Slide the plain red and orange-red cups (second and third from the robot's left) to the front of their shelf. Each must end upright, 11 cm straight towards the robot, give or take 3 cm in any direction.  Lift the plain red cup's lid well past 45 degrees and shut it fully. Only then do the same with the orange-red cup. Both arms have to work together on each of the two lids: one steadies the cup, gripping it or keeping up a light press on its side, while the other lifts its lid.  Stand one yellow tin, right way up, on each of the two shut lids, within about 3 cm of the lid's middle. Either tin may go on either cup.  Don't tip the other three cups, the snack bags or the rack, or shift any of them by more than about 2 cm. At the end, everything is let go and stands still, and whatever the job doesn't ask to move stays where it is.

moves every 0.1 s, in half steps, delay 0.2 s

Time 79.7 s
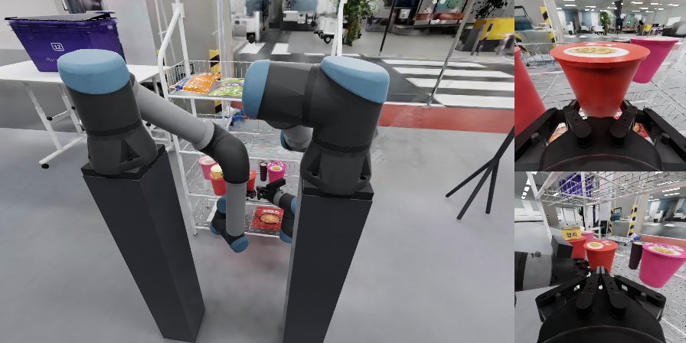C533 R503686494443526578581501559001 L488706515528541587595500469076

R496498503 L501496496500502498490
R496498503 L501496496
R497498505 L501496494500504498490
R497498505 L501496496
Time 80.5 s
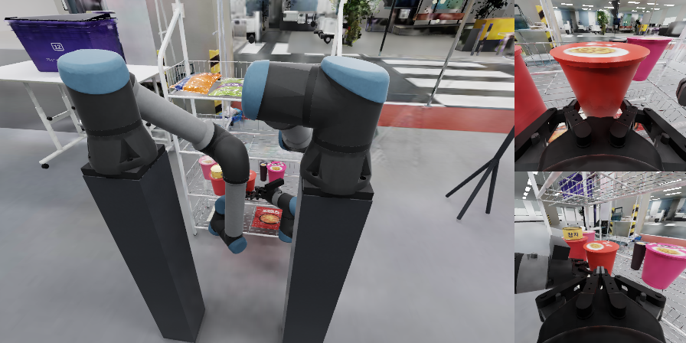C533 R501686494442526577580501559001 L488706513531541586594500466076

R499498504 L499496496
L502496498
L502496500
L502496500
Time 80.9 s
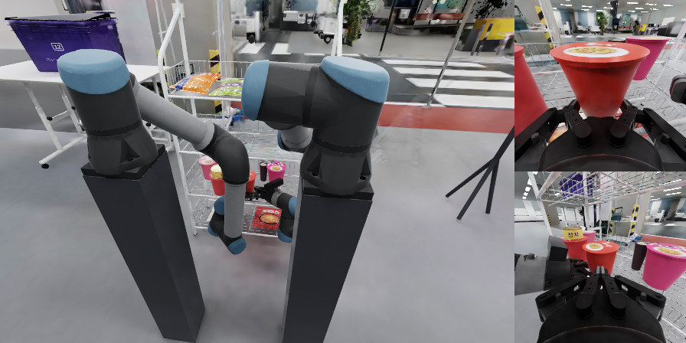C533 R500686495442526577580501559001 L487705512531541586594500466076

hold
hold
hold
R495496509
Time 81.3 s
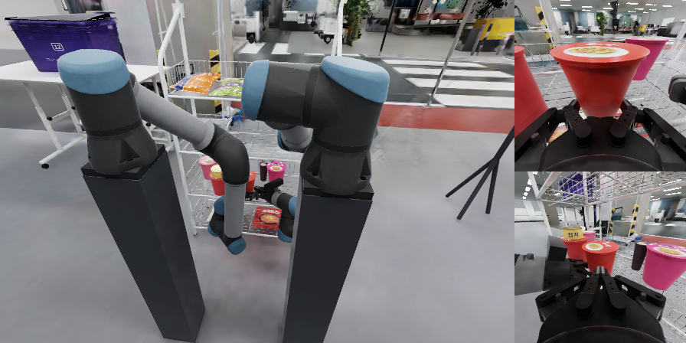C533 R500686495442526577580501559001 L487705512531541586594500466076

R488496516
R483494523
R485494523
R489490518
R492488513
R493486509
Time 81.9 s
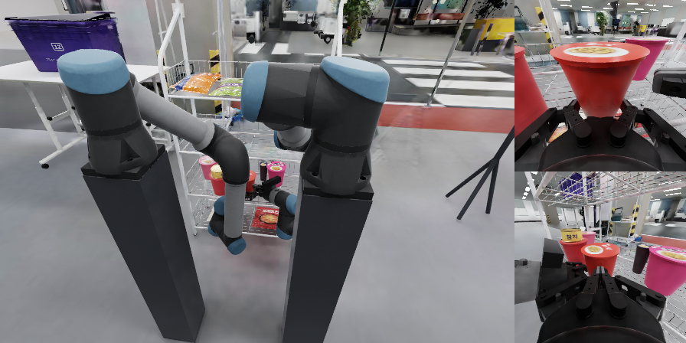C533 R498685498442526578580500559001 L487705512531541586594500466076

R495484507
R495484507
R497484507
R497480505497500496499
